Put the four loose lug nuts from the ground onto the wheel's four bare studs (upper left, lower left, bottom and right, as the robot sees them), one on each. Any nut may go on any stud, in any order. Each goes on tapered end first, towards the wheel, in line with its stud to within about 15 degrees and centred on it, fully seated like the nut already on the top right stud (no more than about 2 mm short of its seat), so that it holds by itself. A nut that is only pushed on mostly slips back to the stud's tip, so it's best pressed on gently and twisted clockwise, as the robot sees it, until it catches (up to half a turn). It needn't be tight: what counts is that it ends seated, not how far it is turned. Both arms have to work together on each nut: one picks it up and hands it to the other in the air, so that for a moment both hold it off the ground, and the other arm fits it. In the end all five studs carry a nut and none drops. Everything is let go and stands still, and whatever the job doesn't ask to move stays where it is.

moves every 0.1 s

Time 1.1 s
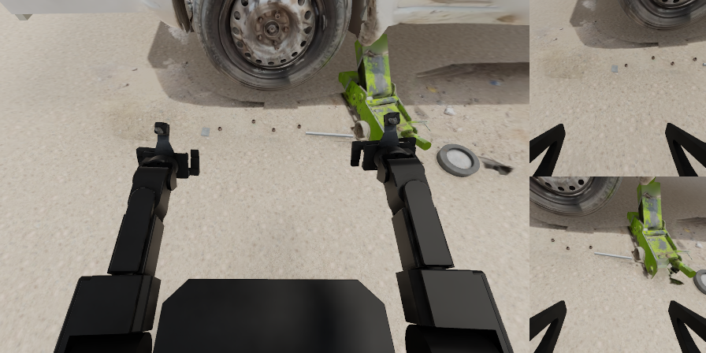C559 R574626353509553584599486498100e578605235 L438632350492556582599511502099e433605233

B505500498
B510501499
B515501500
B519501500
B520502500
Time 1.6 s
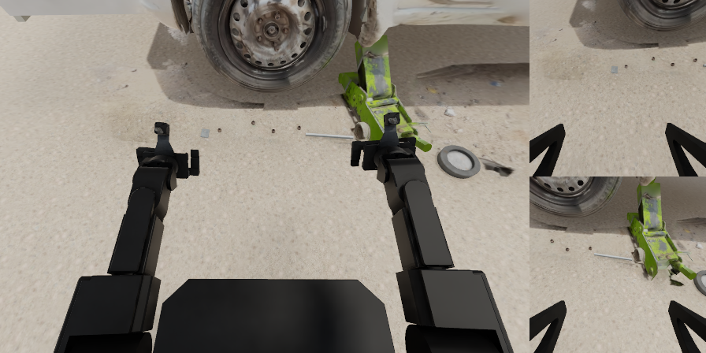C559 R574626353509553584599486498100e578605235 L438632350492556582599511502099e433605233

B520502500
B520502501
B520502501
B520502500
B520502500
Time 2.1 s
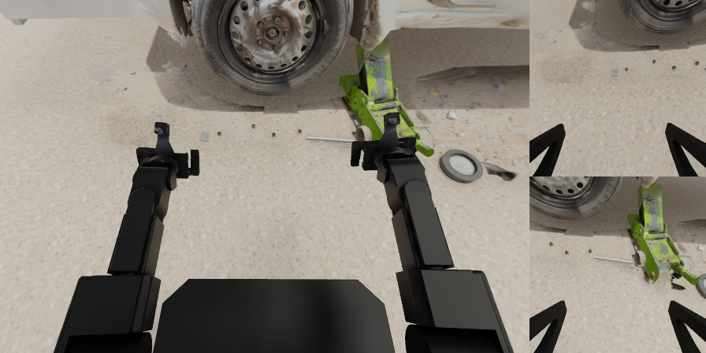C561 R573631352510553584599486497100e576610234 L437637350493556582599511501099e431610234

B521502500
B521502501
B521502501
B520502500
B520502500
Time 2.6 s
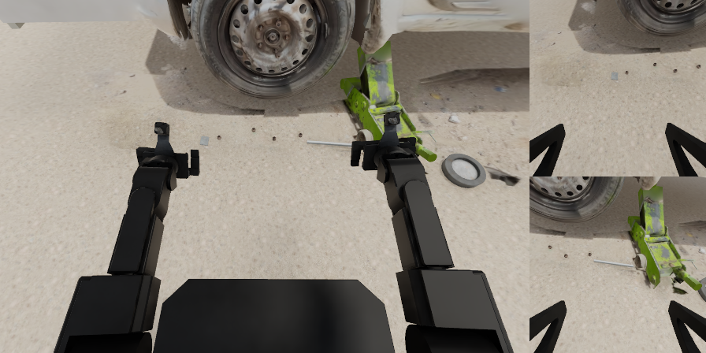C560 R575629353508553584599486499100e581607235 L440635349491556582599511503099e436608232

B520501500
B520501501
B520501501
B520502501
B520502501
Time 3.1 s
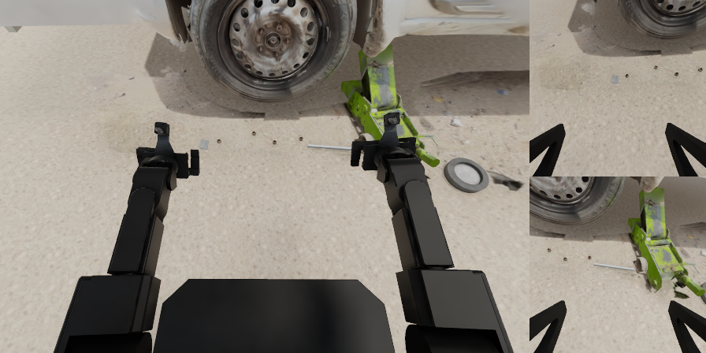C560 R577627351510553584599486498100e581606233 L441633348492556582599511502099e436606231

B520502500
B521502501
B521502501
B521502501
B520502501
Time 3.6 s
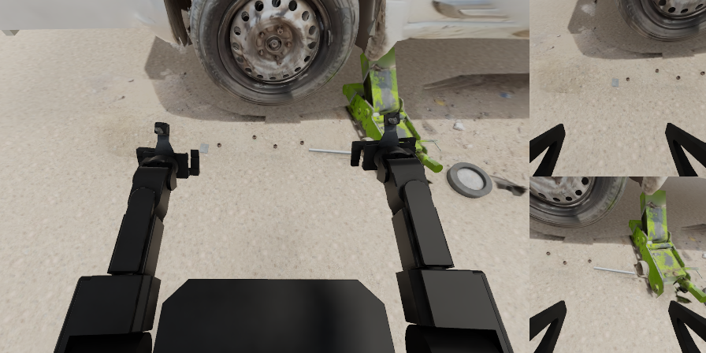C560 R579627350509553584599486498100e583605232 L443633347492556582599511502099e438606230

B520502500
B520502501
B520502501
B520502501
B520502501
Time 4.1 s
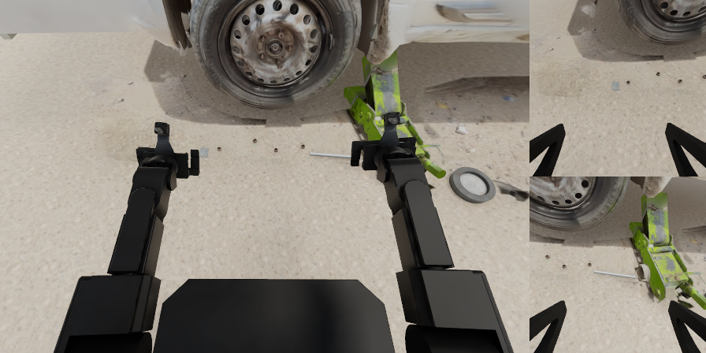C560 R573628350509553584599486498100e577607232 L437634347492556582599511502099e432607230

B520502501
B520502501
B521502500
B521502500
B521502501
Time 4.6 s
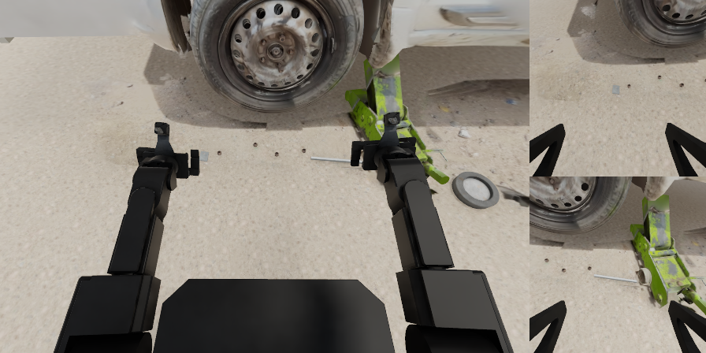C560 R574629349509553584599486498100e579608231 L439635345492556582599511503099e434608228

B520502501
B520502501
B520501501
B520501500
B520501501
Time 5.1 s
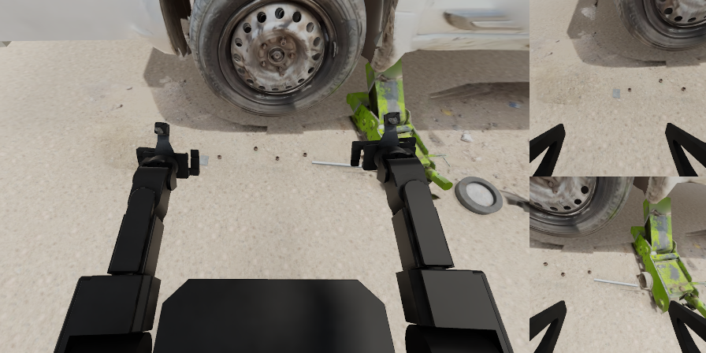C561 R573630350509553584599486498100e578609232 L438636347492556582599511503099e433609230

B520502501
B520502501
B520502501
B521502501
B521502500
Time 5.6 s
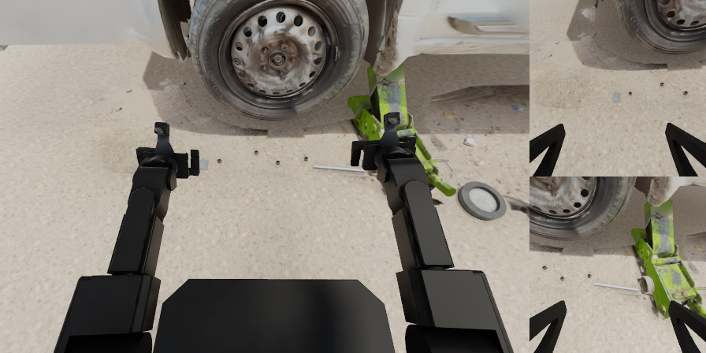C560 R576631351510553584599486497100e579610233 L440638349492556582599511502099e434610232

B521502500
B520502501
B520502501
B520502501
B520502501
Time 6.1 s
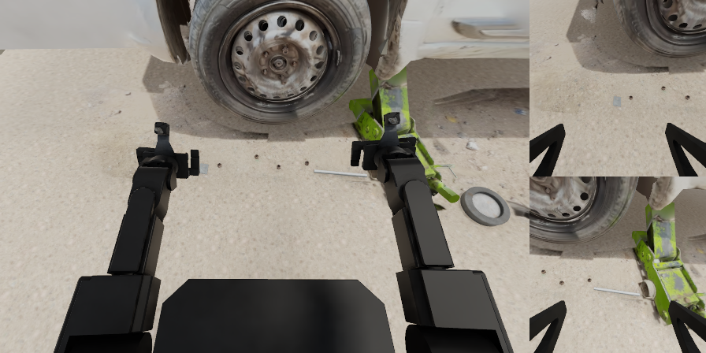C559 R575627351511553584599486497100e578605233 L440633349493556582599511501099e433606232

B520502501
B520502501
B520502501
B520502500
B521502500
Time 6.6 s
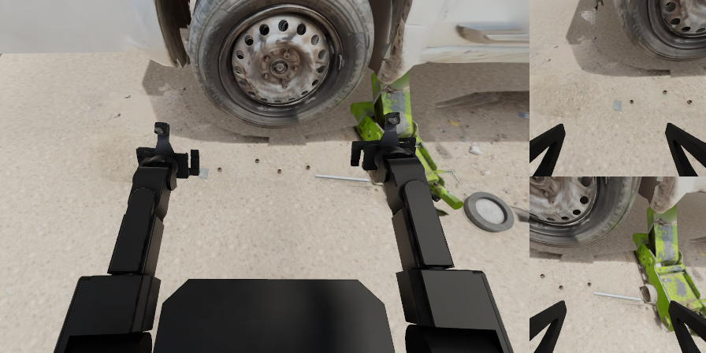C560 R574632351509553584599486498100e579610233 L439638347492556582599511502099e434611230

B521502501
B521502501
B520502501
B520501501
B520501501
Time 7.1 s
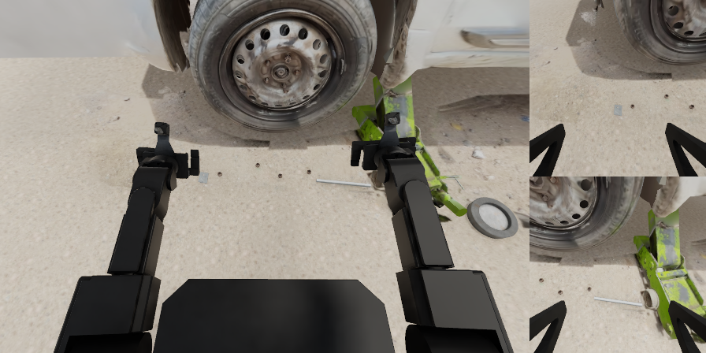C560 R574628352509553584599486498100e578607235 L439635349492556582599511502099e434607232

B520501500
B520502500
B520502501
B520502501
B520502501
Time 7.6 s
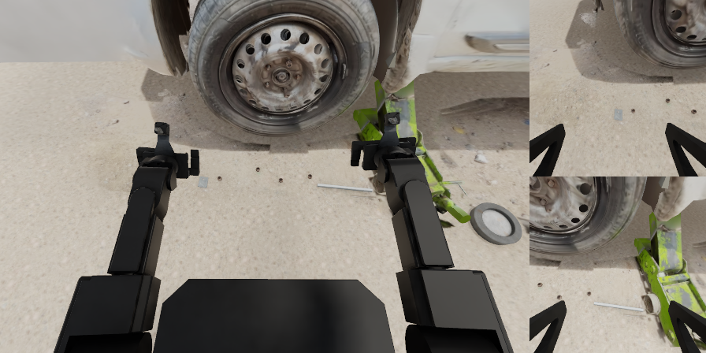C560 R576627351511553584599486496100e578606233 L440634350493556582599511500099e433606233

B521502501
B521502501
B521502501
B521502501
B520502500
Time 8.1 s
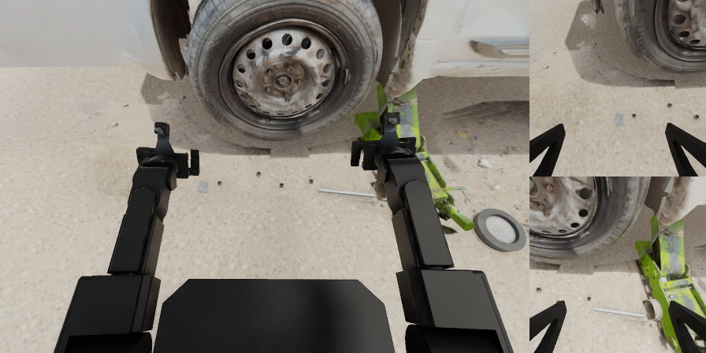C559 R576625352509553584599486498100e580604234 L440632349492556582599511502099e435604232

B520502500
B520502501
B520502501
B520502501
B520502501
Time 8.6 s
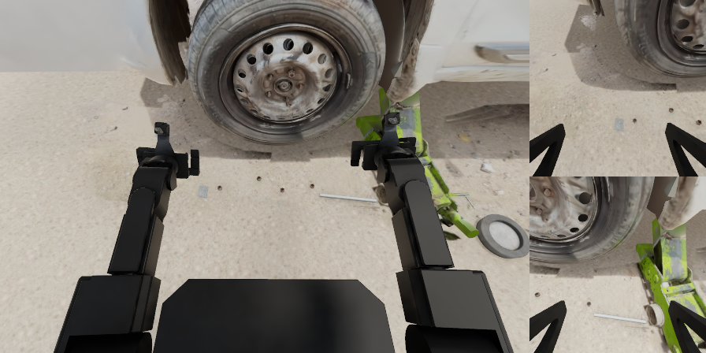C560 R573631352509553584599486498100e577610234 L437638349492556582599511502099e432610232

B520502501
B520502500
B520501500
B520501501
B521501501
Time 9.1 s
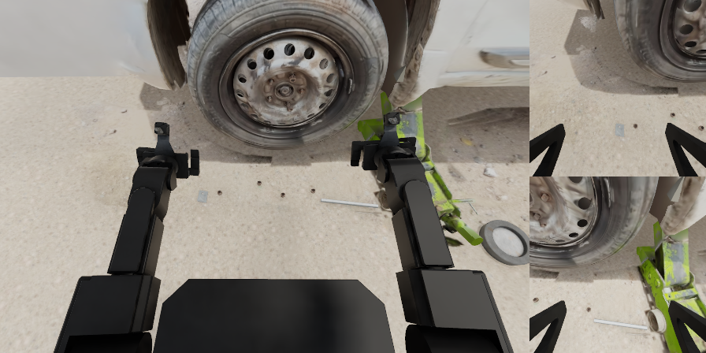C560 R573628350510553584599486498100e577607232 L437634347492556582599511502099e432607230

B521502501
B521502501
B520502501
B520502501
B520502501
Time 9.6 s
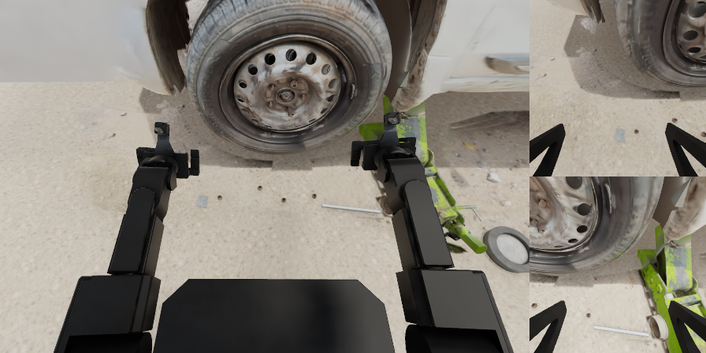C560 R574629350508553585599486499100e579607232 L438635345491556582599511503099e435608228

B520502501
B520502500
B520502500
B520502501
B520502501
